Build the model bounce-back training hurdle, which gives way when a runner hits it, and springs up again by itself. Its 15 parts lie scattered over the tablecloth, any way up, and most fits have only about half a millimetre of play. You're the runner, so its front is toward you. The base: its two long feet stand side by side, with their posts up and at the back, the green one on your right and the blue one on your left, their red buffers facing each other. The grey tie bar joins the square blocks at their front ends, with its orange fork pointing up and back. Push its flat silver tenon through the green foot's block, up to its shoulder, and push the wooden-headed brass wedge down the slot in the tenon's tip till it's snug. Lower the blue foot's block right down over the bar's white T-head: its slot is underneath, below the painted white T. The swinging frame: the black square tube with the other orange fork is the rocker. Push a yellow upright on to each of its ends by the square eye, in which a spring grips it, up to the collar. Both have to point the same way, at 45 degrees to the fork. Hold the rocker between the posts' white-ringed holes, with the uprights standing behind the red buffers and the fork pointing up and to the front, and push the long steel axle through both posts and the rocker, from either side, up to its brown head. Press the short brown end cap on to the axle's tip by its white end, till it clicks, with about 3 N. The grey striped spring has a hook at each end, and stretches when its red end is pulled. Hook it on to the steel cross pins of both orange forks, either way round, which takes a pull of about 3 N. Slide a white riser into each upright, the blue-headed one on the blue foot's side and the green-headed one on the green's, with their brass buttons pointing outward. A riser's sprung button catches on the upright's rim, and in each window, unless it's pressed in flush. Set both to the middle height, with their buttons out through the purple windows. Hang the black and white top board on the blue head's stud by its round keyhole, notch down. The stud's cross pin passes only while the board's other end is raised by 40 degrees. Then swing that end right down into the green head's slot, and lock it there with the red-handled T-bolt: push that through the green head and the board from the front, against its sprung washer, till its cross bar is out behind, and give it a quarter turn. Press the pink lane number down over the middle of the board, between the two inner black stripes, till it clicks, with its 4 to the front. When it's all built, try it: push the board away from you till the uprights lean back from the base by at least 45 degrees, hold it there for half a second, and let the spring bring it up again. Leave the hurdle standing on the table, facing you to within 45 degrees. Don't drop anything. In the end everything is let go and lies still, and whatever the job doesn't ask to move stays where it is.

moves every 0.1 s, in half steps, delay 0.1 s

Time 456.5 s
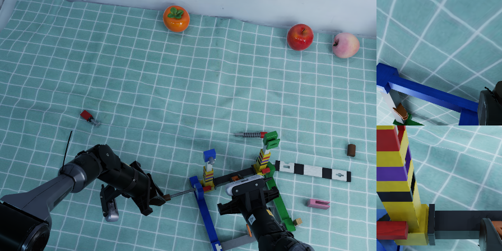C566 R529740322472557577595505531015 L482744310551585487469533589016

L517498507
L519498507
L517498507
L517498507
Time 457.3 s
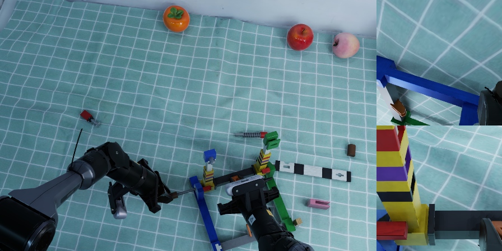C566 R529740322472556578595505531015 L487744311551585487469532590016

L517498507
L511498504
L507498503
L505498503
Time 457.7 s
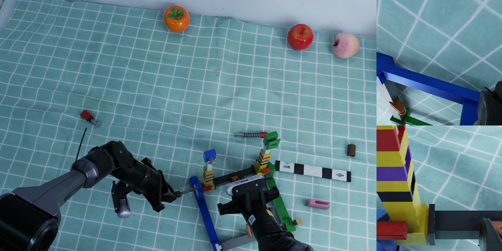C566 R529740322472556578595505531015 L489744312551585487469532590016

L505498503
L505498503
L502498502
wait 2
R500500500 L503498504
R498498500 L505498503
L507496503
R498496500500502498490 L507496503500502498490
R498496500 L507496503
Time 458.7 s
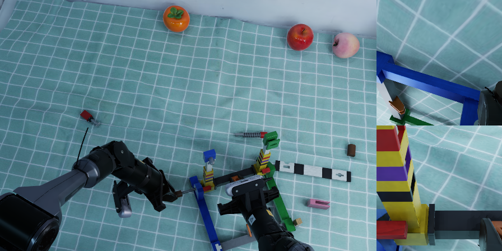C566 R529740322472556578595504532015 L489744312551585487469532590016

L509496503
L509496503
L509496503
L511496504
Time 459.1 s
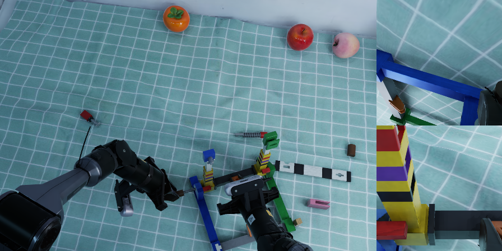C566 R529740322473557578595503531015 L490744313551585487470532590016

L513496504
L515496506
L515496506
L511496502
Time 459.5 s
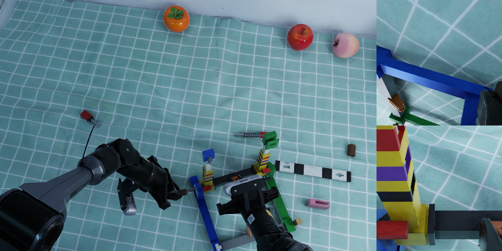C566 R529740322473557578595503531015 L492744313552585487470532590016

L506496501
L502496500
L502496500
L502496500
L502496500
L500496500
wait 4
L506498501
L511498504
L513498504
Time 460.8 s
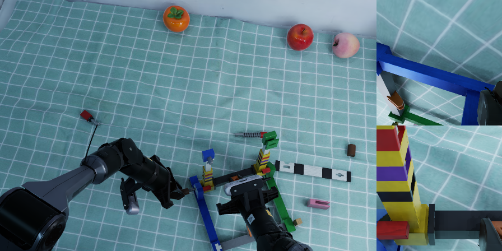C566 R529740322473557578595503531015 L494744314552585487470532590016

L515498504
L517498505
L515498506
L513498504
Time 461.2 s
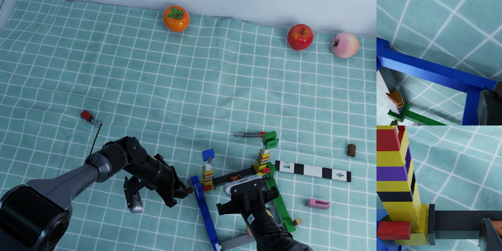C566 R529740322473557578595503531015 L496744314552584486470533590016

L511498504
L511498504
L513498504
L509498503
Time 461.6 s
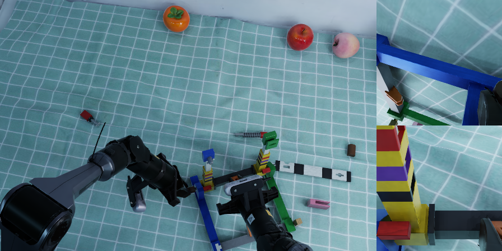C566 R529740322473557578595503531015 L497744315552584486470533590016

L506500501
L504498501
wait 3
R500502498507500503490 L502500502502498500518
R500502498513500504490 L502500502502498500518
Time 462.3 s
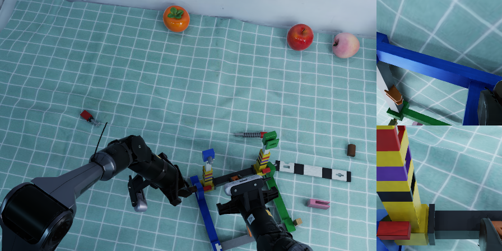C566 R529740322473557578595503531015 L498744315552585486470533590017

R499502496519498507490 L500500502500498500514
R499502496519498507490 L496500503
R500502498513500506490 L495502505
R500500498507500503490 L494502503
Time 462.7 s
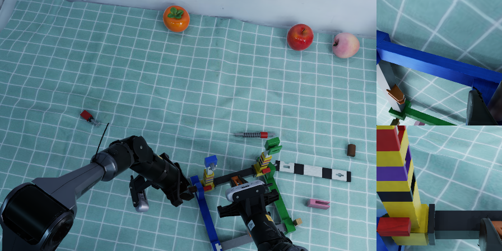C566 R529740322471549582595503531015 L499743315552584486471532590032

L496502503
hold
hold
hold
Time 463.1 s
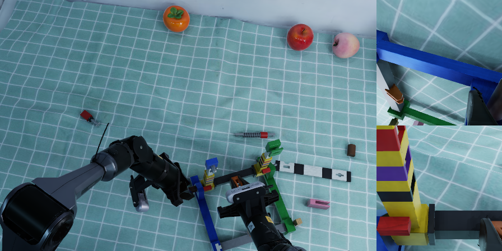C566 R529740322471548583595503531015 L499743315552585487471532590032

hold
hold
hold
hold
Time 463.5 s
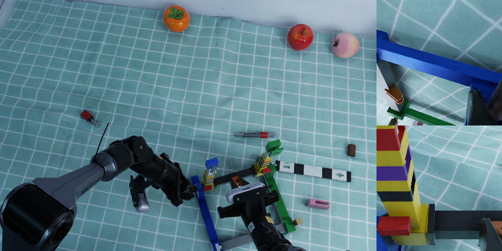C566 R529740322471547583595503531015 L499743315552585487470532590032

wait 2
L491486506
L485470508
L475450510504498497500
L469436509507498495500
L479410507520490485496
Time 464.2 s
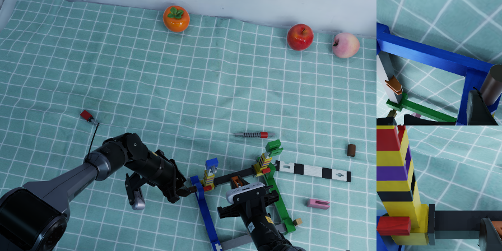C566 R529740322471547583595503531015 L496738317553584489468532589032

L489392506531482477500
L512386498541484467500
L532386497548486460500
L546400497554496461500
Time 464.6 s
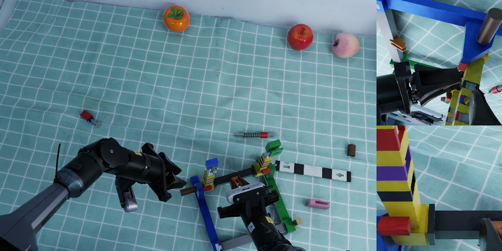C566 R529740322471547583595503531015 L495721317565576508463522591029

L556412493555506465500
L546436497546508474500
L536454498538506482500
L520474499523504492500
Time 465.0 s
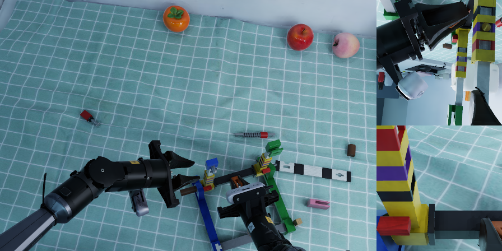C566 R529740322471547583595503531015 L503707317578557526466503594029

L510488498512504498500
L506496497
L505496495
L505498495
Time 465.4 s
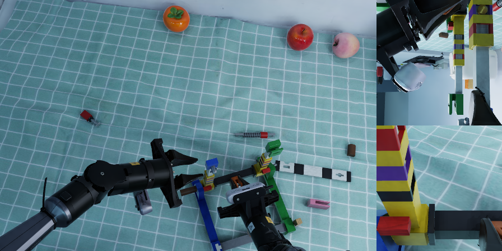C566 R529740322471547583595503531015 L504705318579553530466498594029

L505498495
L504498497
L504498497
L504498499
L502498500
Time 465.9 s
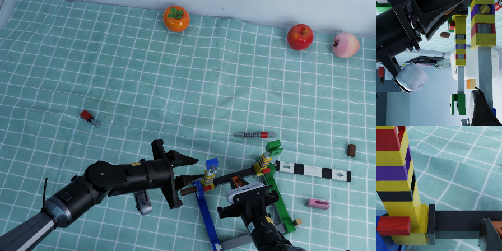C566 R529740322471547583595503531015 L504705317579553530467497594029

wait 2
L513506504
L525516506
L534524509500500500500
L537526514
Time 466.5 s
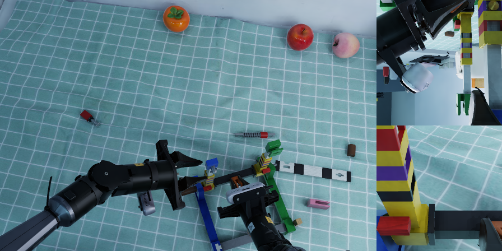C566 R529740322471547583595503531015 L507706316580553528469497595029

L529522518
L523516517
L514512510
L505508507
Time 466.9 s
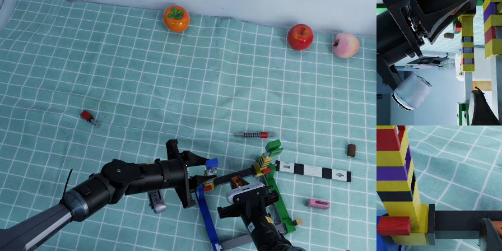C566 R529740322471547583595503531015 L512709318580553529469496595029

L501506506
L499506506
L499506504
L499506504
L501506504500498500471
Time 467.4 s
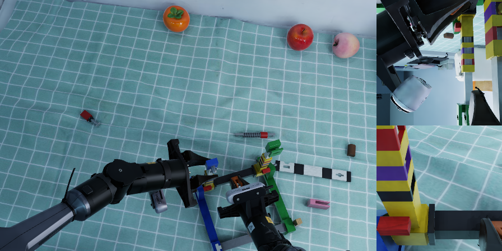C566 R529740322471547583595503531015 L512709319580553529468496595029

L500504502500500500471
L500504500500500500486
L498504500500500500489
L498504500500500500489
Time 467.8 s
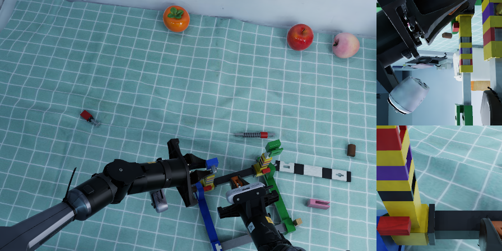C566 R529740322471547583595503531015 L512709319580552530468496595011

L498504500500500502489
hold
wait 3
R500500500500500500517
R500500500500500500517
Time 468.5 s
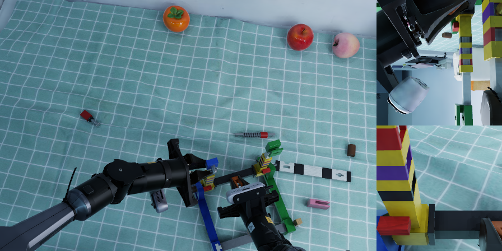C566 R529740322471547583595503531017 L512710319580552530468496595011

R500500500500500500513
R502508500
R504512497
R504510497
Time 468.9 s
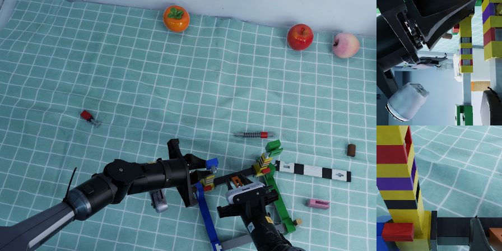C566 R529738322470545584595503532031 L512710319580553529468496595011

R502510498
R502510498
R502508498
R502508500
R502506500
hold
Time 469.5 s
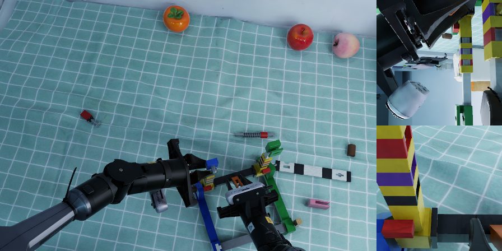C566 R529739322470546584595503532031 L512710319580553529468496595011

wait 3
R504492487
R508482476
R513470468498502502500
R516460463496502503500
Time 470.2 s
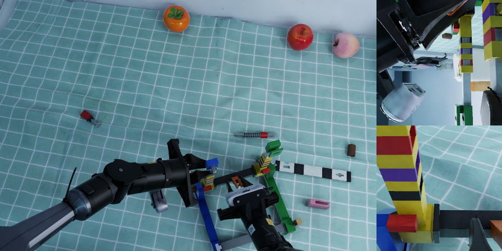C566 R529738320470546583595504532031 L512710319580553529468496595011

R511438482493498509500
R505418503488496514500
R506394521486490512500
R509372533487486508500
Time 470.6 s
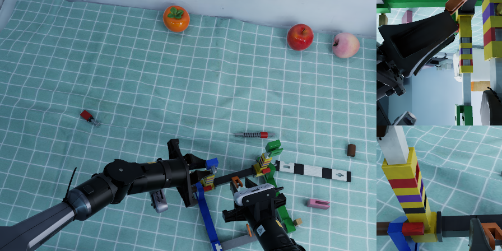C566 R530727318467549581594512531031 L512710319580553529468496595012

R517356516494480503500
R522346496502476500500
R525344480513472496500
R526348473521470491500
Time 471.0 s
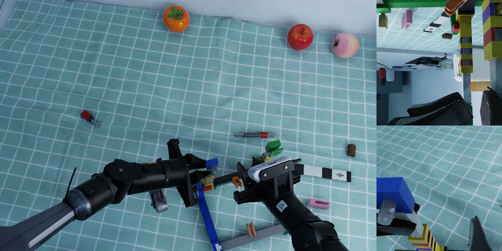C566 R532704321457550575590517540031 L512710319580553529468496595012

R524376512528472475500
R523402555530476459500
R529434605531478442500
R532460637530482434500
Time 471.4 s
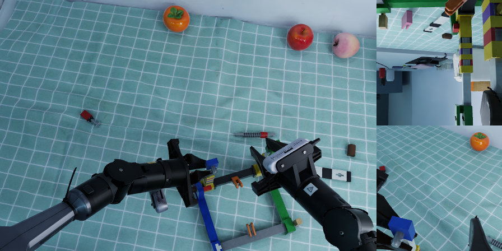C566 R536683325452545575584499554031 L512710319580553529468496595012

R542486649529482426500
R549498652526482425500
R549520640517480428500
R547538628509478434500
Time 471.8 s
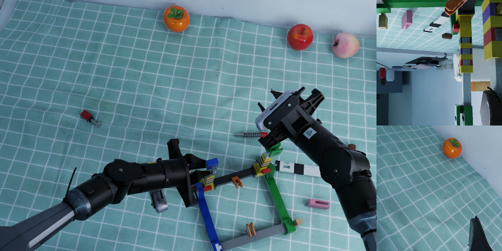C566 R541681350462550577569460560031 L512710319580553529468496595012

R533582592489474443500
R520616564470472450500
R511642531454470457500
R512654510445468460500
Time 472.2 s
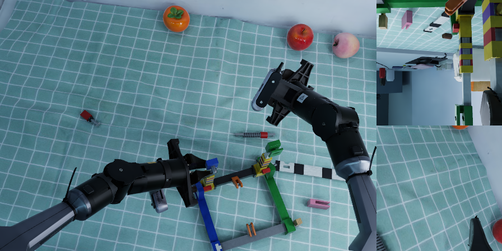C566 R544697366468567567544448573031 L512710319580553529468496595012

R519658491442466465500
R525656480440466467500
R531646467440468469500
R536634460443470471500
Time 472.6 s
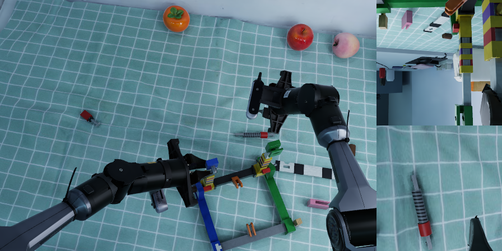C566 R545725365474590534520471593031 L512710319580553529468496595012

R532602462452476477500
R529574467463482484500
R521536480480490491500
R516510489491494495500
